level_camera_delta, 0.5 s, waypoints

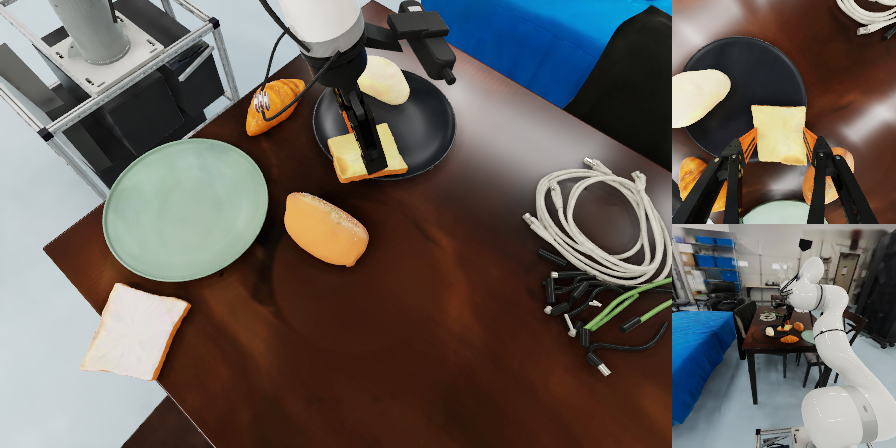R 50 597 441, 25 97 0, 30 -8 -95, 90. Camera 633, 0 89 46, 100 0 0

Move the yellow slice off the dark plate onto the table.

R510438563504522497460
